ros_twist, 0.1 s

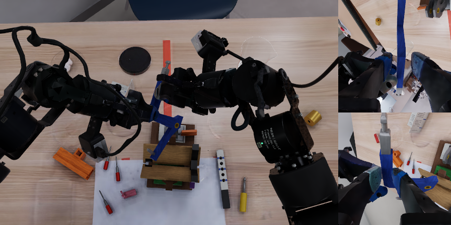R 364 8 236, 22 70 -68, 1 -70 -72, 13. L 335 32 221, 3 -70 -71, 46 64 -61, 24. Camera 125 2 814, 33 -1 -94, -3 -100 0

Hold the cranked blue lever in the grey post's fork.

right_twist: {linear: {x: 0.000, y: 0.000, z: 0.000}, angular: {x: 0.00, y: 0.00, z: 0.00}}
right_gripper: {position: 0.000}
left_twist: {linear: {x: 0.000, y: 0.000, z: 0.000}, angular: {x: 0.00, y: 0.00, z: 0.00}}
left_gripper: {position: 0.025}
